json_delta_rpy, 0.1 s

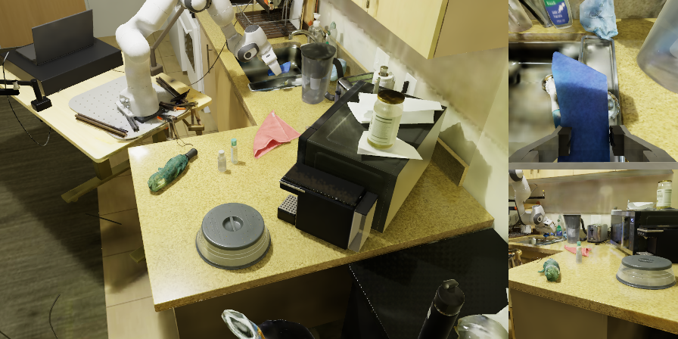R 277 647 82, 20 42 -88, 88 -47 -3, 37. Camera 1673 -1083 1240, -51 58 -64, 75 67 0

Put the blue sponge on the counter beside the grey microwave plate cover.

{"arm": {"position": {"x": 5.4, "y": -7.5, "z": 6.5}, "rotation": {"roll": -0.1, "pitch": -0.1, "yaw": -0.9}, "grip": 0.44}}
